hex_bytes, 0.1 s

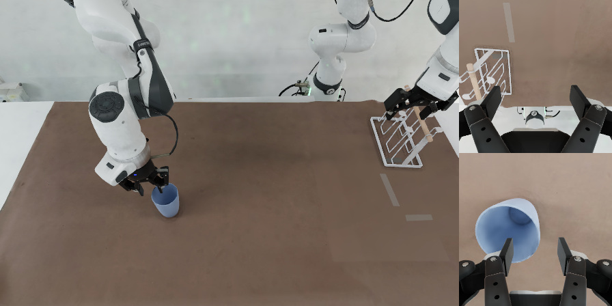R -219 761 426, 6 100 0, -99 6 -13, 53. L 467 569 541, -1 99 16, -100 -1 -3, 88. Camera 891, 1 80 59, 100 -1 0

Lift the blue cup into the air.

800807851800800800660800800800800800800000
